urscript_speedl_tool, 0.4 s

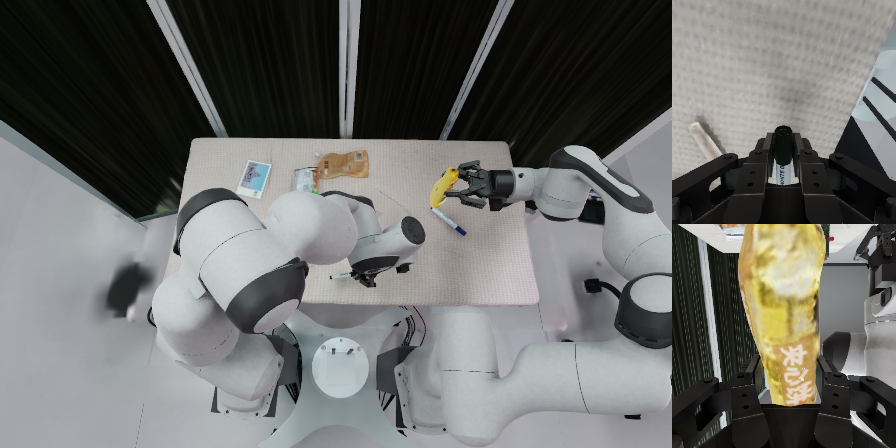R 313 873 473, -100 2 1, -1 1 -100, 43. L 78 1074 283, -32 95 -4, 15 0 -99, 15. Camera 1139, 1 93 38, 100 -1 0

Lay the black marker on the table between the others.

speedl(in_tool([0.000, 0.000, 0.000, 0.00, 0.00, 0.00]), a=5) # right
rq_move(246) # right
speedl(in_tool([0.017, -0.001, 0.050, 0.00, 0.00, 0.01]), a=5) # left
rq_move(254) # left
